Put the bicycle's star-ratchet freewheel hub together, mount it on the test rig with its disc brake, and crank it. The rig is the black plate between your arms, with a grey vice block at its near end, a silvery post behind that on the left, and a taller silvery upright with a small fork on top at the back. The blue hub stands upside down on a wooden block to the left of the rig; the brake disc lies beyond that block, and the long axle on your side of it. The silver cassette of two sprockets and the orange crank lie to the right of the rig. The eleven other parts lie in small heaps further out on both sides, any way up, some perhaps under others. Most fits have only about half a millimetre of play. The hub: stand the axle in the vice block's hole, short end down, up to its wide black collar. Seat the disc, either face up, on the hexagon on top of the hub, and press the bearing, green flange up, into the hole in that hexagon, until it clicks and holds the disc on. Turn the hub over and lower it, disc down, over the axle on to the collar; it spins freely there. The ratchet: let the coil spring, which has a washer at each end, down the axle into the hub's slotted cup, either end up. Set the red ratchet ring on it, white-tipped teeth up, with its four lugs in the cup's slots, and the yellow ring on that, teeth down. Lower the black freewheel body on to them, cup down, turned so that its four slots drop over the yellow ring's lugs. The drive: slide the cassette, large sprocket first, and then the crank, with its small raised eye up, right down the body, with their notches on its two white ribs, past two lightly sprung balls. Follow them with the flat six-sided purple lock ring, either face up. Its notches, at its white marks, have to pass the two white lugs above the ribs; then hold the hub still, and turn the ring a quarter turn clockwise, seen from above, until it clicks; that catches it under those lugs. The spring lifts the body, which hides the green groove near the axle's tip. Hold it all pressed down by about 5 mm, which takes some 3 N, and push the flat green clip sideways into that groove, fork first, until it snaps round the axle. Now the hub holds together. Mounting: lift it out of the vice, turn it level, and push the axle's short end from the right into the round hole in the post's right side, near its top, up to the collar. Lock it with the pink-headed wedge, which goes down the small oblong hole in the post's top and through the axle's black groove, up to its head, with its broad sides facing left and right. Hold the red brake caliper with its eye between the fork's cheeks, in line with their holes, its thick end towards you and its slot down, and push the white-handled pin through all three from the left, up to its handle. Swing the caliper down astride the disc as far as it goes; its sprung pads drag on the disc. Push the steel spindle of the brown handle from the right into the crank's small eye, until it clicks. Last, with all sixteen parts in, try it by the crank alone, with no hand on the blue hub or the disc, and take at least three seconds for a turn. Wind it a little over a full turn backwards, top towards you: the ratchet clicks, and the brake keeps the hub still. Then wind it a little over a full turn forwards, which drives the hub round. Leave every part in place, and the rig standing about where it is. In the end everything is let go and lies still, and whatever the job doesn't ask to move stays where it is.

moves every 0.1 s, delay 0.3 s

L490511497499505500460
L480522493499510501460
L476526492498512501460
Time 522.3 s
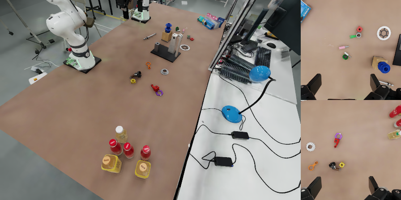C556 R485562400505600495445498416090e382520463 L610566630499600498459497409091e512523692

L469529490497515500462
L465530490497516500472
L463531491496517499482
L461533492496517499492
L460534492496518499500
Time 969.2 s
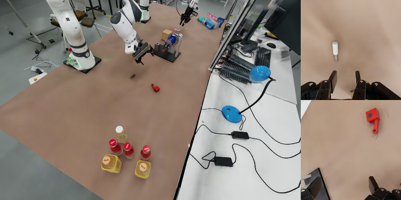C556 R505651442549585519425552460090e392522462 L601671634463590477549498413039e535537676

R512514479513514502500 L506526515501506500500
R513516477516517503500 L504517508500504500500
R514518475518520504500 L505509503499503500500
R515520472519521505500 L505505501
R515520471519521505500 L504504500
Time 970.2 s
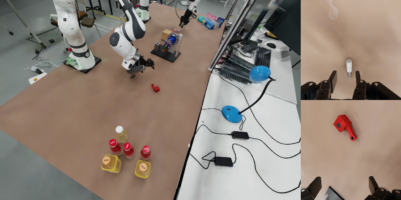C556 R506662427552580530414550513090e410528466 L603680643462591483542500409039e539540675

R517522473520520507500 L500500497
R517522473520520507500 L499499498
R517522475519519507500 L499498499
R517521476519518507500 L499498501
R518520478518516506500 L498498501
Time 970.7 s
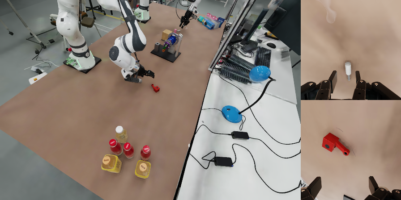C556 R507669417553577535418535545090e422535464 L604681643462591483541500409039e540541675

R518519480517515506500 L498499501
R517514486512511504500 L498499501
R517513489511510503500 L498499500
R517511492511509503500
R517509494511508502500
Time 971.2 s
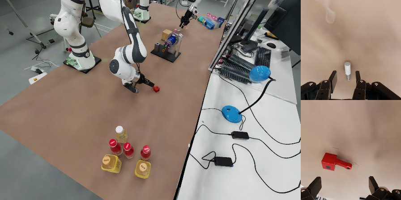C556 R509676409553575540427516567090e431543458 L604681643462591482541500409039e540541675

R517509495509506501500
R517509498507505501500
R517509500506504500500
R517509502505504500500
R517509502505504500500
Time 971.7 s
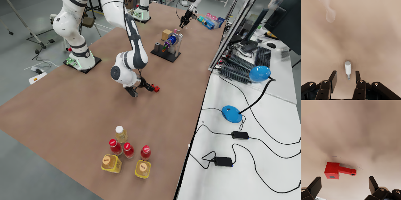C556 R510679406553573543433506574090e435548455 L603681643462591482541500409039e540541675

R515507502505503500500
R514504501504502499500
R512502500503502498500
R511500500503502498500
R511499500503501498500
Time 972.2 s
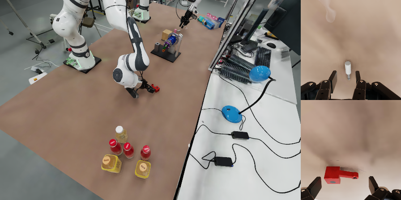C556 R512683406553573543436502577090e437551455 L603681643462591482541500409039e540541675

R510499501503501498500
R509500500
R506501500
R503501500
hold
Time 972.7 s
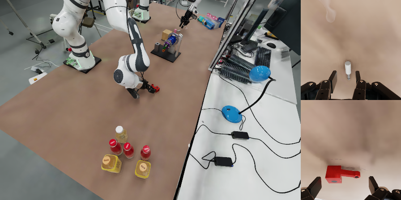C556 R514682406554571544436501577090e438552454 L603681643462591482541500409039e540541675

hold
hold
hold
R504505504
R508509507
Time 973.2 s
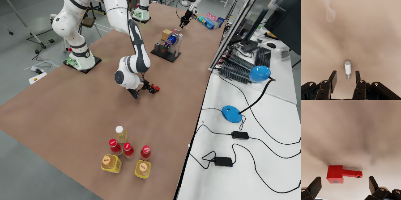C556 R516683406555571545437500577090e439553454 L604681643462591482541500409039e540541675

R510511508
R510514507
R509514505
R508513503
R507512502
R506511501497501501500
R506510500497501501500
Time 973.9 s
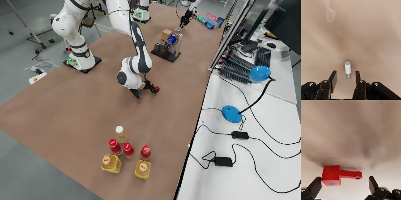C556 R519686410555569546436499577090e440555454 L603681643462591482541500409039e540541675

R506510500497501501500
R504509499497501501500
R502508498497501501500
R501506497497501502500
R500505496497501501500
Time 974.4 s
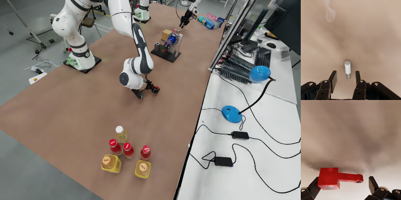C556 R521688412555569546436499577090e442557455 L603681643462591482541500409039e540541675

R500504496497501501500
R500504496497501501460
R500503497498501501460
R500502499498500501460
R500501500499500501460
